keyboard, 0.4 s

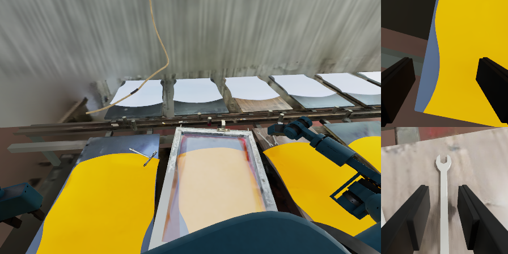R 516 673 747, 6 78 62, 99 1 -11, 26. L -542 592 228, 0 100 0, 93 0 36, 58. Base. Head -20 40. Camera 698, 0 64 77, 100 0 0

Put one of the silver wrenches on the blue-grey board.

R> f5 s1 x1
